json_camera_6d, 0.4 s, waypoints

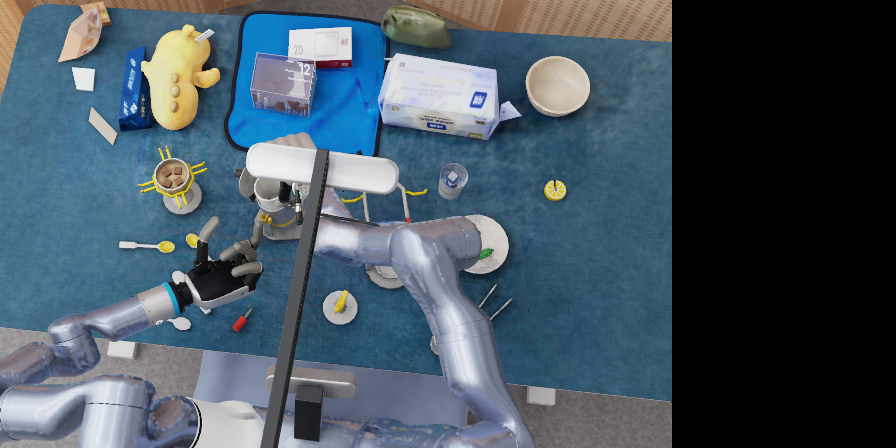R -108 -64 1459, -50 53 69, -32 -85 41, 55, tips -19 91 127, -31 140 139, -27 82 75, -44 82 67, -61 88 57. L -163 3 1368, 5 -100 8, 77 9 63, 72, tips 39 80 128, 56 145 137, 54 83 87, 90 89 99, 80 91 59. Camera 1505, 0 -32 -95
{"right": {"position": [-0.108, -0.064, 1.459], "rotation": [-0.806, 0.018, -0.591, -0.323, -0.851, 0.415], "gripper": 0.055, "thumb": [-0.019, 0.091, 0.127], "index": [-0.031, 0.140, 0.139], "middle": [-0.027, 0.082, 0.075], "ring": [-0.044, 0.082, 0.067], "little": [-0.061, 0.088, 0.057]}, "left": {"position": [-0.163, 0.003, 1.368], "rotation": [0.634, -0.030, -0.773, 0.772, 0.094, 0.629], "gripper": 0.072, "thumb": [0.039, 0.080, 0.128], "index": [0.056, 0.145, 0.137], "middle": [0.054, 0.083, 0.087], "ring": [0.090, 0.089, 0.099], "little": [0.080, 0.091, 0.059]}}

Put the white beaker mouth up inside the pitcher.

{"right": {"position": [-0.107, -0.059, 1.470], "rotation": [-0.805, 0.022, -0.593, -0.321, -0.857, 0.403], "gripper": 0.008, "thumb": [-0.019, 0.091, 0.127], "index": [-0.031, 0.139, 0.139], "middle": [-0.027, 0.082, 0.075], "ring": [-0.044, 0.082, 0.067], "little": [-0.061, 0.088, 0.057]}, "left": {"position": [-0.163, 0.003, 1.368], "rotation": [0.637, -0.032, -0.770, 0.769, 0.094, 0.632], "gripper": 0.080, "thumb": [0.039, 0.080, 0.127], "index": [0.056, 0.144, 0.137], "middle": [0.054, 0.083, 0.087], "ring": [0.090, 0.089, 0.099], "little": [0.080, 0.091, 0.059]}}
